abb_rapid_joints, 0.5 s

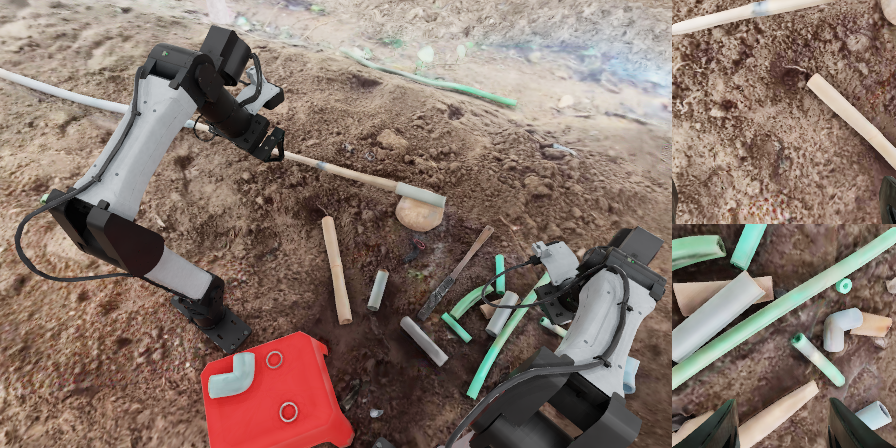R joints -8 102 88 -57 -6 -61, 403 -303 520, 33 5 -94, 77 -59 24, 45. L joints 13 77 96 -84 7 10, 272 308 669, 44 -2 -90, 2 -100 3, 98. Camera -76 -145 1186, 45 35 -82, 61 -80 0
T_ROB_R: MoveAbsJ [-7.7,101.6,87.8,-57.1,-5.8,-61.2], vmax, fine, tool0;
T_ROB_R: g_MoveTo 44.9;
T_ROB_L: MoveAbsJ [13.4,76.9,96.3,-84.1,6.7,10.2], vmax, fine, tool0;
T_ROB_L: g_MoveTo 98.2;

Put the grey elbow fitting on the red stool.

T_ROB_R: MoveAbsJ [-14.9,130.5,111.7,-55.4,-6.3,-72.7], vmax, fine, tool0;
T_ROB_R: g_MoveTo 44.2;
